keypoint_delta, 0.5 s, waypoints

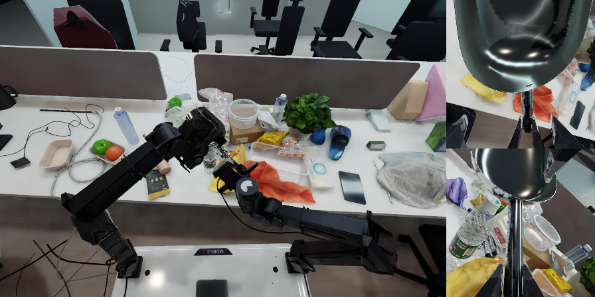R 38 596 417, -28 13 95, 74 -60 30, 17. L -36 534 425, 30 78 55, 77 -54 35, 79. Camera 840, 1 78 63, 100 -2 0

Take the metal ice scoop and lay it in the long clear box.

R663459551479553465446574466 L374542541504535464492518444
